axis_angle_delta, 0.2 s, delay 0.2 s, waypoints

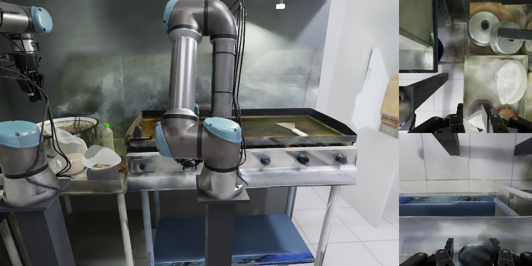R 297 -207 -70, 22 1 -97, 0 100 1, 51. L 278 399 269, 0 0 -100, 100 0 0, 29. Camera -678 -193 465, 94 -6 -35, -6 -100 0

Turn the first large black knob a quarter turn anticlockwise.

right position: 0.1 -0.1 -0.9; rotation: -0.87 -0.44 -0.22 0.3; gripper: 5.1
left position: -0.1 0.0 0.0; rotation: -0.35 -0.06 -0.93 0.3; gripper: 3.0
